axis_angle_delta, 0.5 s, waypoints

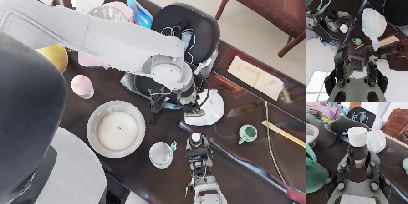R 370 -258 99, 75 64 -19, 66 -73 16, 48. L 421 -197 275, 6 -46 -88, 87 46 -18, 49. Camera 151 -205 1007, 27 17 -95, 55 -84 0

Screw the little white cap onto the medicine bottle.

right position: -1.8 0.2 -4.3; rotation: 0.86 0.37 -0.35 9.2; gripper: 0.6
left position: 0.0 0.2 1.0; rotation: -0.98 0.05 0.17 0.1; gripper: 4.9
